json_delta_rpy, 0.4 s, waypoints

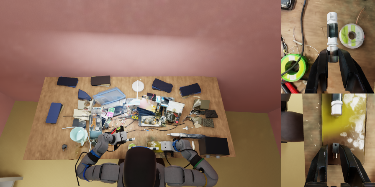R 144 -157 18, -4 40 -92, 100 5 -2, 17. L 179 107 53, 10 -61 -79, -98 -21 3, 15. Camera 11 16 1092, 43 1 -90, 4 -100 1

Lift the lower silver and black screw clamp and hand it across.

{"right": {"position": {"x": 0.0, "y": 0.1, "z": 0.0}, "grip": 0.20}, "left": {"position": {"x": 3.4, "y": 0.3, "z": 4.8}, "rotation": {"roll": -0.2, "pitch": -1.0, "yaw": -0.6}, "grip": 0.00}}
